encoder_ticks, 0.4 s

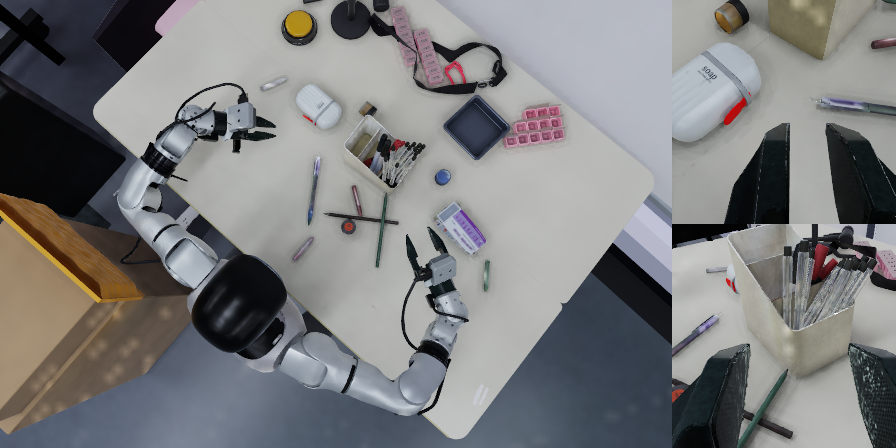R joints -44 -80 65 11 86 -22 50, 321 -158 147, 48 86 -14, 86 -50 -8, 44. L joints -9 71 9 -1 -43 27 -57, 299 226 133, 55 -66 -51, -77 -64 1, 16. Camera 138 -98 1328, 8 8 -99, 63 -77 -1
1545,1140,2788,2178,3029,1797,2612,44,1946,2853,2155,2034,1559,2353,1394,16

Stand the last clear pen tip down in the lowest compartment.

1578,1113,2777,2241,3079,1772,2707,45,1946,2853,2155,2034,1559,2353,1394,16
